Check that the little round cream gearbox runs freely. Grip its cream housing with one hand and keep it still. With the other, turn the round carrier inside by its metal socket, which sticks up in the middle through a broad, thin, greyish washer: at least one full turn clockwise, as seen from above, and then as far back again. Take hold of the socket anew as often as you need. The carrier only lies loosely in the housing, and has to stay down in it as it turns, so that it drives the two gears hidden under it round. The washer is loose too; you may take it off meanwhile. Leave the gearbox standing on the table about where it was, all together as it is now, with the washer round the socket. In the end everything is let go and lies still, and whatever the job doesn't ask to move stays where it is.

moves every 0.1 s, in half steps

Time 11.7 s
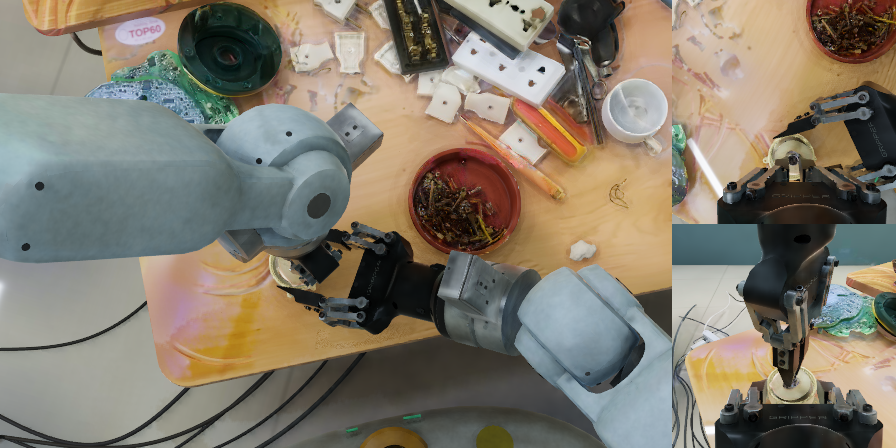C577 R484762299420552529534500594052e599695210 L486759297500600499566499425012e420625282

L496500502502552500490e551438533
L496500502502554502490e553442531
L496500502502558502490
L498500502500560500490
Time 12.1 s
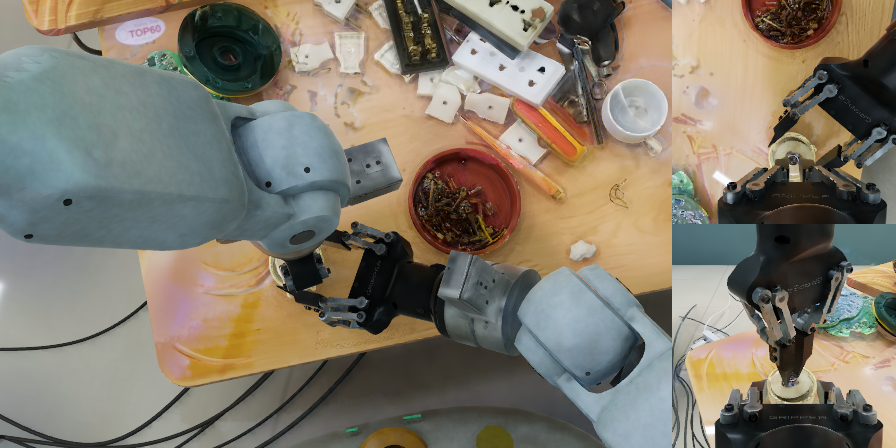C577 R484762299420552529534500594052e599695210 L486759297500600500529500404012e429615287

L500500502500562500490
L500500502500568500490e561454518
L500500502500574500490e555462515
L500500500500576500490
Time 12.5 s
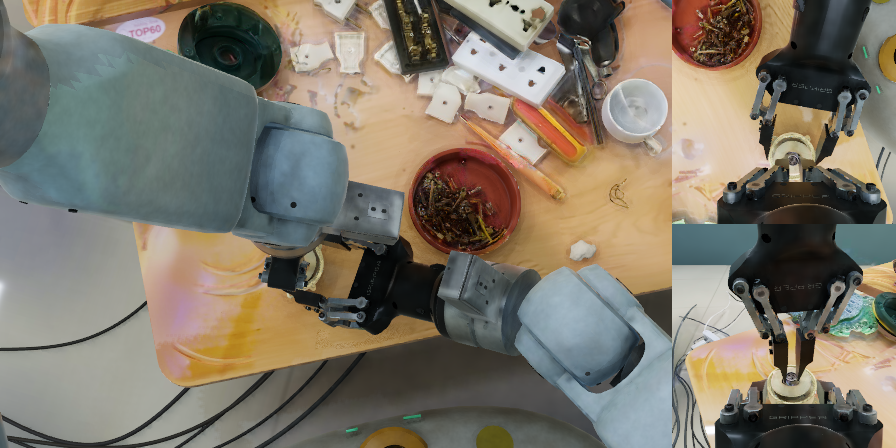C577 R484762299420552529534500594052e599695210 L486760297499600500476500403012e439607290

L500500500500576500490
L500498500500572500490e508494501
L500498500500564500490e484506496
L506500499500560498490
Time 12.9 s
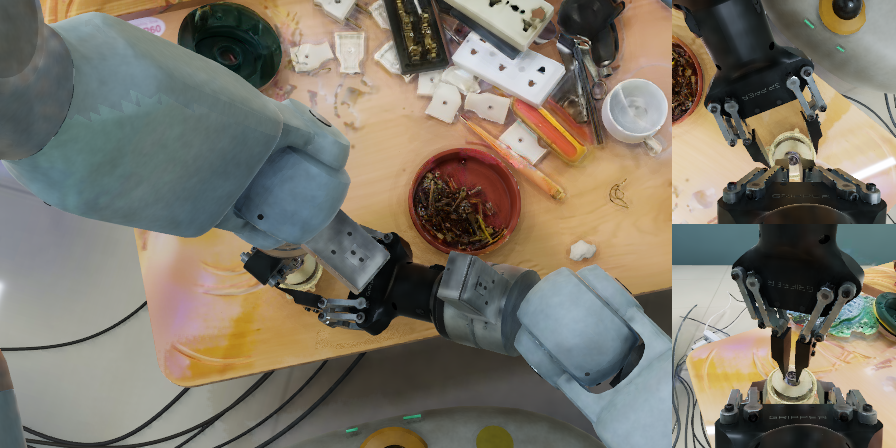C577 R484762299420552529534500594052e599695210 L485759297499600500434499424012e443605291

L504500498500564498490
L502500498500568498490e496500500
L502498498500570500490e478510498
L504500496498566498490
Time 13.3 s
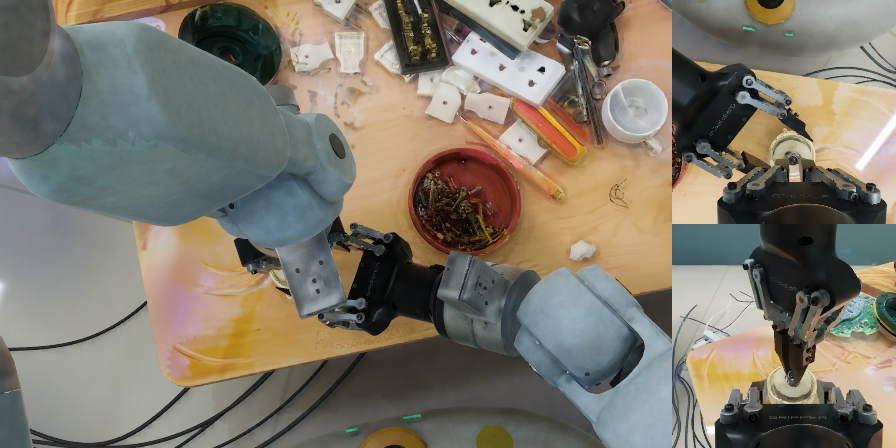C577 R484762299420552529534500594052e599695210 L485760297500600500404500473012e445604291

L504500496498568500490
L502498498500570500490e492504499
L502498496500570500490e474512495
L505500494498566498490
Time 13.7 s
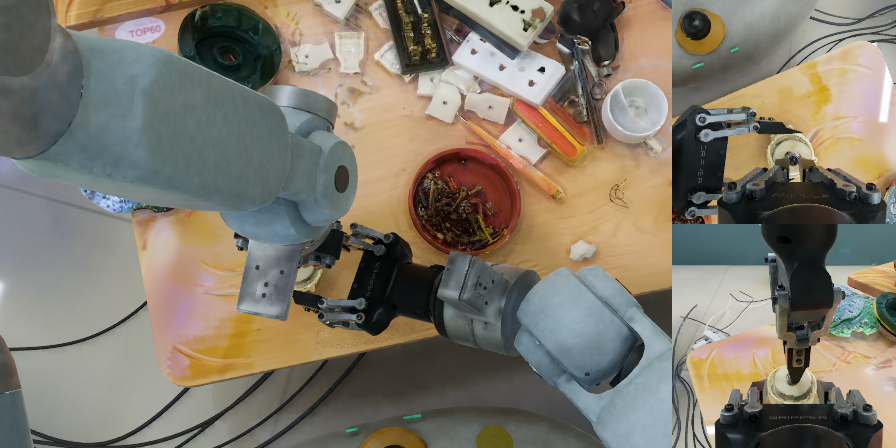C577 R484762299420552529534500594052e599695210 L485759298499600501404499526012e444604291

L505500494498566498490
L501500494498564500490e480510496
L498498496500562500490e462518494
L504498496498558498490
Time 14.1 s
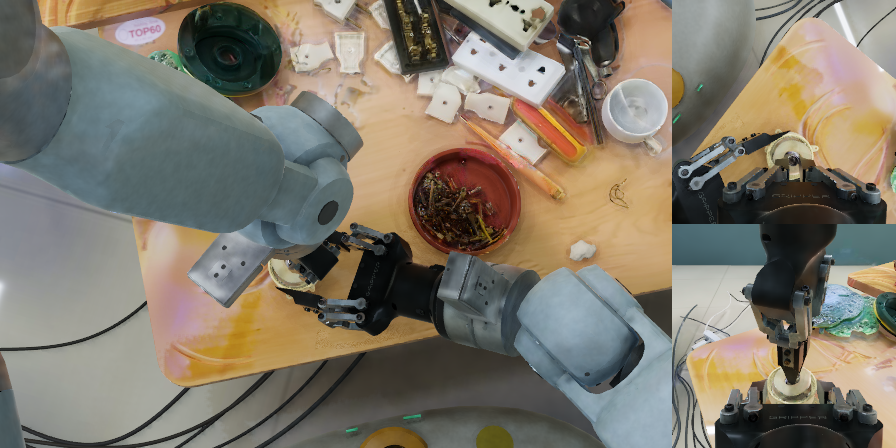C577 R484762299420552529534500594052e599695210 L485760298500600501428500569012e443605291

L503500494498560500490
L498500496500558500490e480510496
L496498496500556500490e464518495
L501500492498554500490
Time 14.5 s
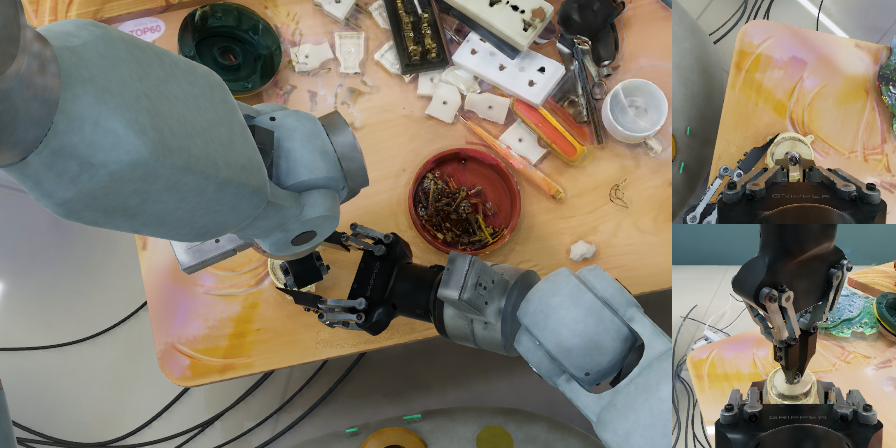C577 R484762299420552529534500594052e599695210 L485759298501600501465499594012e441606291

L501500494498556502490
L496500498498556502490e496500500
L494498497498556500490e482506496
L498500496498554498490
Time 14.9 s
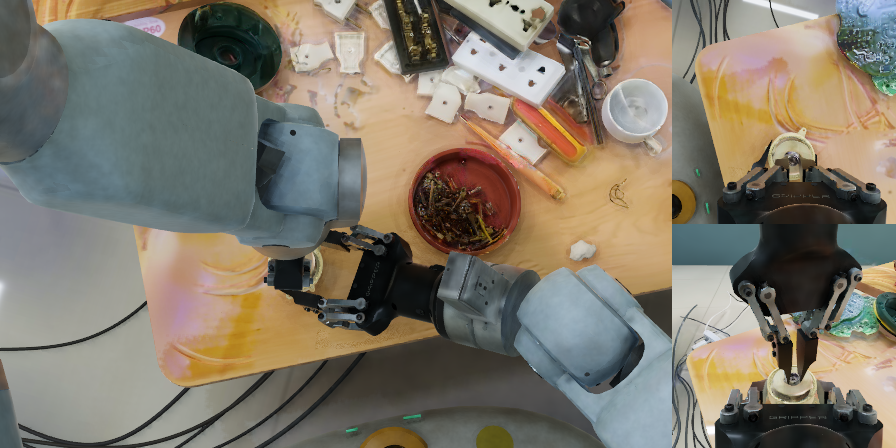C577 R483762299420552529534500594052e599695210 L486760298501600500508500600012e443605291

L496500498500556500490
L494498499500558502490e512494501
L492498497500560504490e498498500
L496500498500558500490
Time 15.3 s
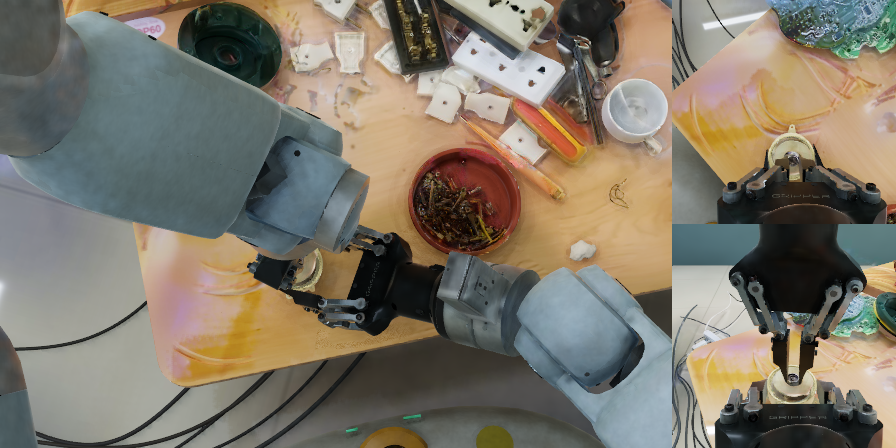C577 R483762299420552529534500594052e599695210 L486760298501600500551500586012e446603292

L496500498500562500490
L492498497500564502490
L492498497500564502490e490502499
L492500499500536502490e488504499
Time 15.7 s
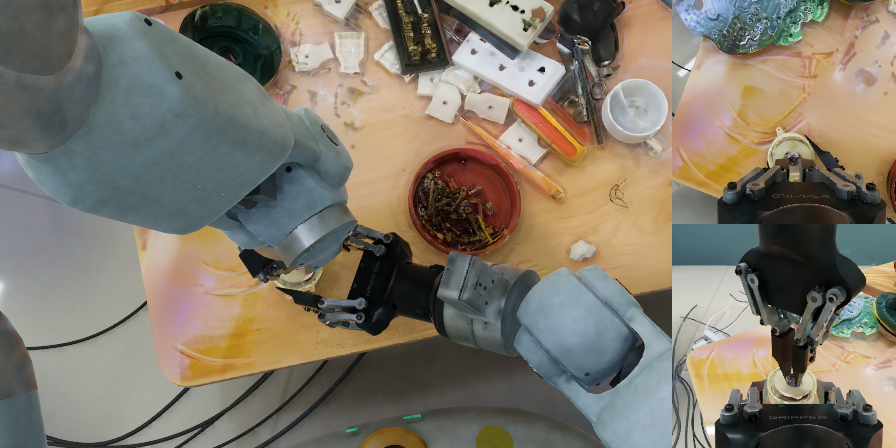C577 R483762299420552529534500594052e599695210 L486759298501600500584500555012e448602292

L496500500
L496500500
L496500500
L496500500
L496500500
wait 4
L498500502500522500490
L498500502500544500490
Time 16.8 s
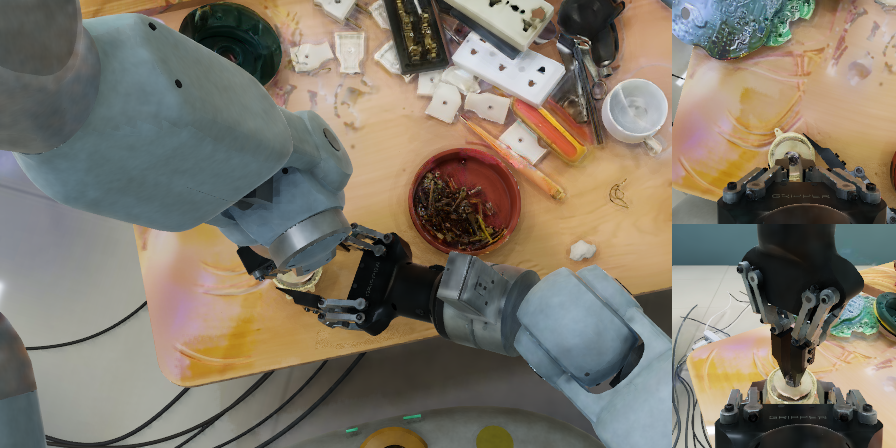C577 R483762299420552529534500594052e599695210 L486759298501600500590500543012e448602292

L496500502500526502490
hold
hold
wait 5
L500500502500462500490
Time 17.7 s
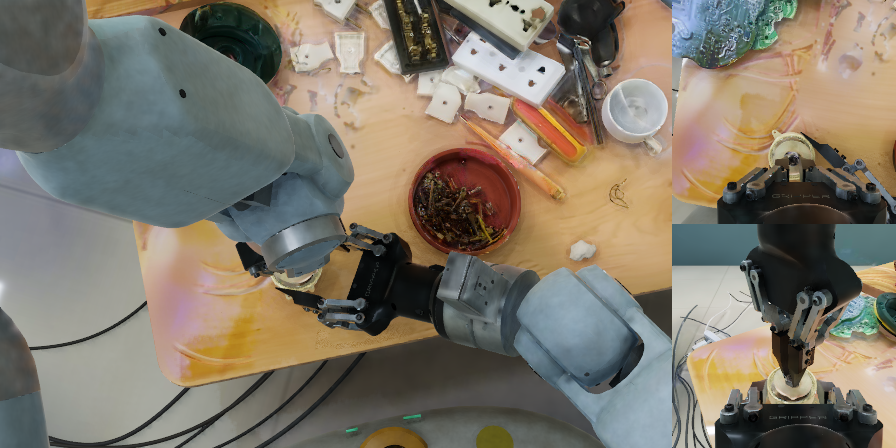C577 R483762299420552528533500594052e599695210 L486759297500600500590500543012e447603292

L500500502500424500490
L502500502500414500490
L502500502500414500490e414560480
L504502502500414500490e410568473
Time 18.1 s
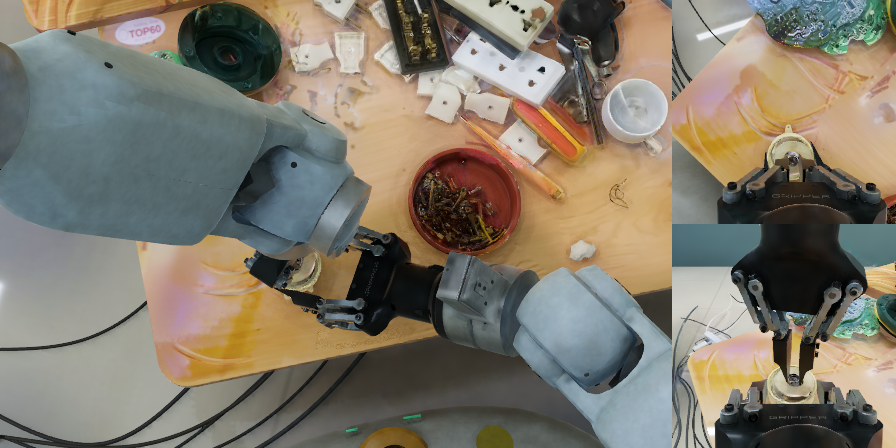C577 R483762299419552528533500594052e599695210 L485759298499600500548501588012e433611289

L506502501500414498490
L506502505502426498490
L506500503500436498490
L506500503500448498490e496506498
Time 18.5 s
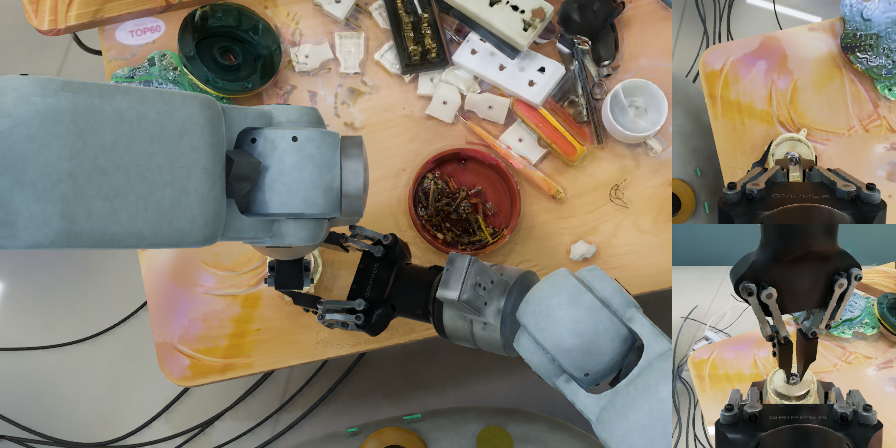C577 R483762299420552528533500594052e599695210 L485759298500600499495501600012e422622284

L506500505502458498490e513488507
L501500506502460500490
L502500504502458500490
L504500504500452500490e494508497
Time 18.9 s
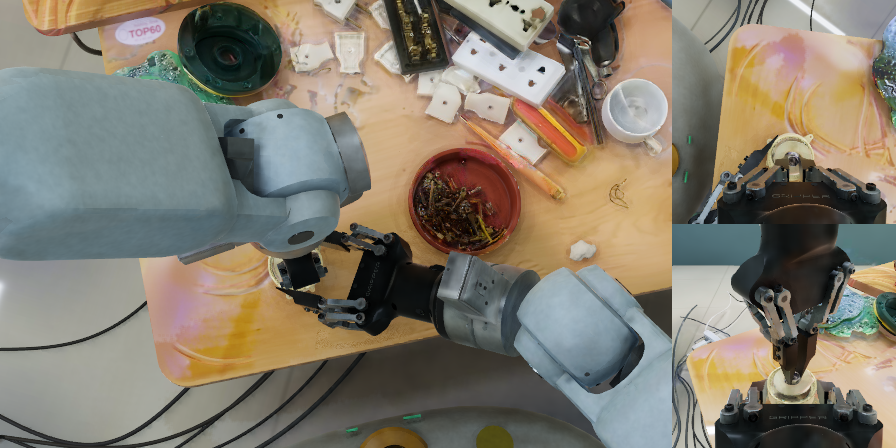C577 R483762299420552528534500594052e599695210 L485760298500600500463500593012e422622283

L504500502500450500490e494506495
L504498504502448498490
L504500504502446498490
L504500502502442500490e498502500
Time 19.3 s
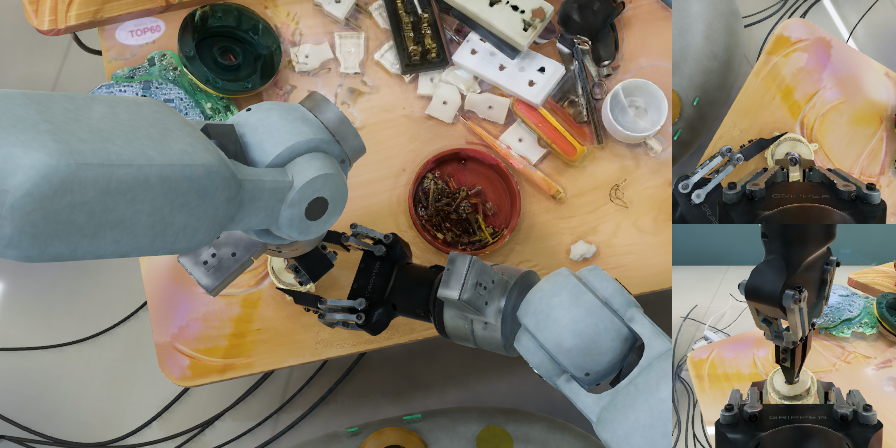C577 R483762299420552528534500594052e599695210 L485760298500600499429501570012e419626281

L504500502502440500490e504496502
L500498504502432500490
L500498502500422500490
L502500500500418500490
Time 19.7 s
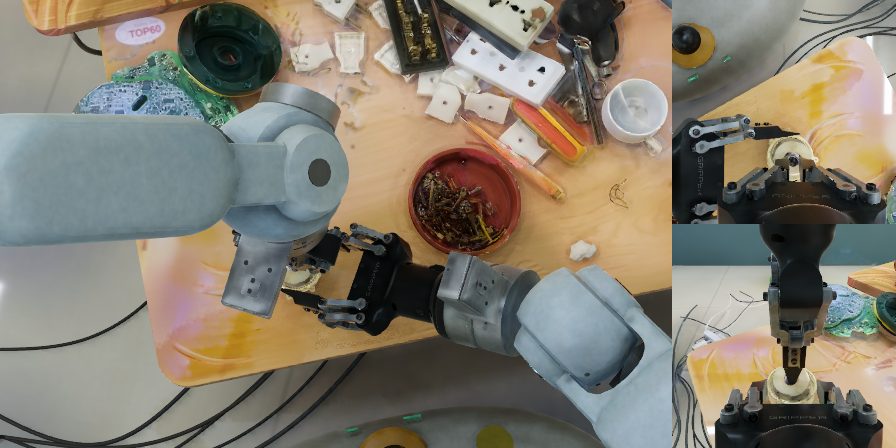C577 R483762299420552528534500594052e599695210 L484759297500600499405500530012e417627280

L502500502502416500490
L502500500502416500490e469554467
L502500498500420500490e471558463
L502500498500420498490
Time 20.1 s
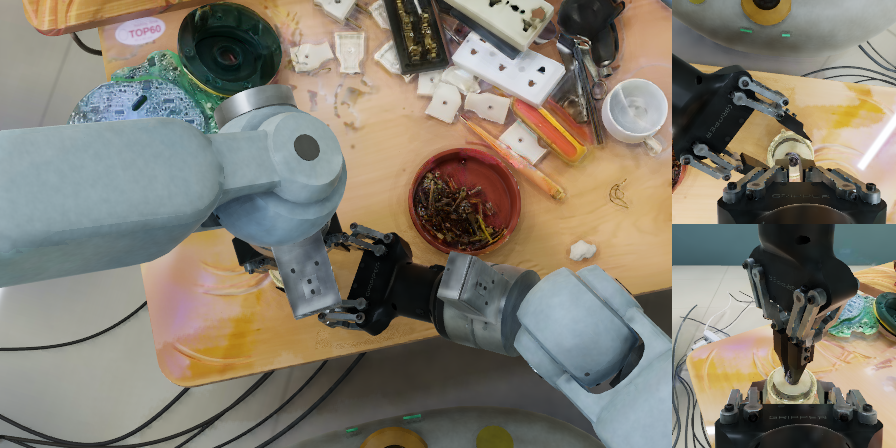C577 R484762299420552529534500594052e599695210 L485759297500600501407500462012e412637274

L502500498500422500490
L500500498498456500490
L500500498498490500490
hold
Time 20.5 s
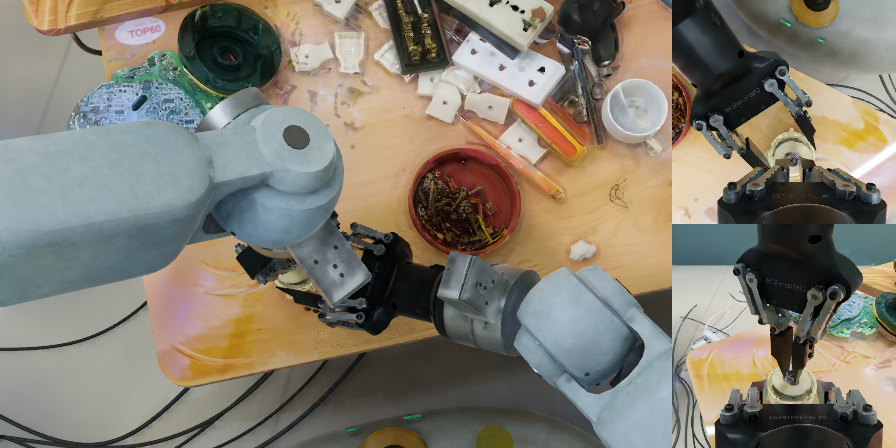C577 R484762299420552529534500594052e599695210 L485760297500600500420500439012e410642271

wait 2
L500498500500498500517
L500496500500498500517
L500492500500500500514
L498490500500500500507
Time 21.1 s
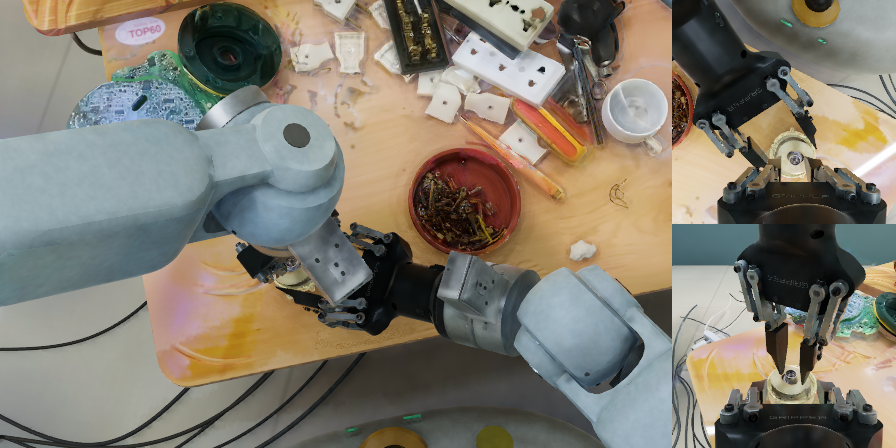C577 R484762299420552529534500594052e599695210 L485759297500600500421500439027e410641271

L498492500500532500500
L500494500500566500500
L500496502502578502500
L500498502502580500500
